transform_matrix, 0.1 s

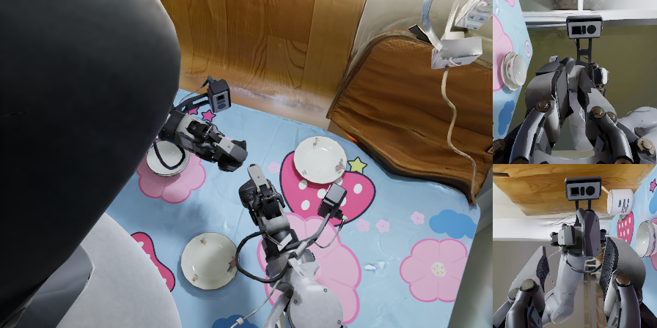R 360 56 209, 42 91 0, 0 0 -100, 52. L 371 101 207, 33 -95 -1, -1 -1 100, 3. Camera 116 -173 950, 30 31 -90, 71 -70 0
right matrix: 0.907 -0.001 0.421 0.360 -0.421 -0.005 0.907 0.056 0.001 -1.000 -0.005 0.209; gripper: 0.052
left matrix: 0.945 -0.011 0.326 0.371 0.326 -0.015 -0.945 0.101 0.015 1.000 -0.010 0.207; gripper: 0.003

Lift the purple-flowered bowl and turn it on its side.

right matrix: 0.907 -0.001 0.421 0.360 -0.421 -0.004 0.907 0.057 0.001 -1.000 -0.005 0.209; gripper: 0.051
left matrix: 0.962 -0.112 0.249 0.368 0.237 -0.107 -0.966 0.112 0.135 0.988 -0.076 0.199; gripper: 0.017
